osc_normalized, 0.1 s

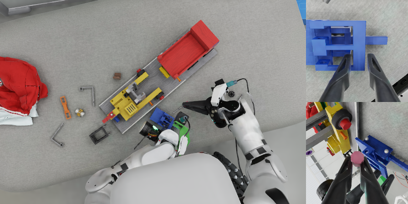R 258 -119 50, 34 80 -49, -53 -27 -80, 9. L 201 -52 21, 36 -22 -91, -69 -72 -10, 17. Camera 204 9 1023, 9 -3 -100, -22 -97 1

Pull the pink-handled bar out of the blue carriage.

[0.000, 0.000, 0.000, 0.000, 0.000, 0.000, 1.00, -0.022, 0.010, 0.046, 0.000, 0.000, 0.000, -0.19]
